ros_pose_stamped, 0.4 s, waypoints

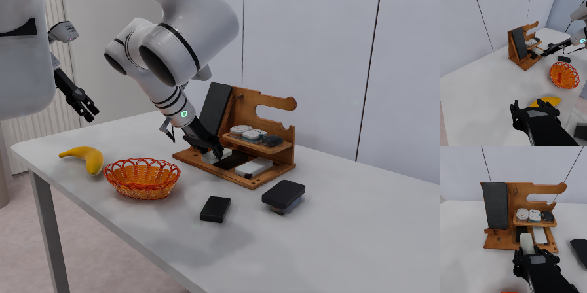R 404 -75 64, 63 6 -77, 10 -99 1, 39. L 293 252 119, 44 -37 -82, -65 -76 0, 61. Camera -152 -612 371, 69 63 -35, 67 -74 0
right_pose: {position: {x: 0.4039, y: -0.0749, z: 0.0643}, orientation: {x: -0.940, y: -0.048, z: -0.338, w: 0.014}}
right_gripper: {position: 0.0386}
left_pose: {position: {x: 0.2925, y: 0.2523, z: 0.1187}, orientation: {x: 0.894, y: -0.332, z: 0.282, w: 0.103}}
left_gripper: {position: 0.0608}

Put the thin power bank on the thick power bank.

right_pose: {position: {x: 0.4157, y: -0.0641, z: 0.0663}, orientation: {x: -0.939, y: -0.035, z: -0.341, w: 0.010}}
right_gripper: {position: 0.0286}
left_pose: {position: {x: 0.2917, y: 0.2528, z: 0.1181}, orientation: {x: 0.893, y: -0.332, z: 0.283, w: 0.106}}
left_gripper: {position: 0.0620}
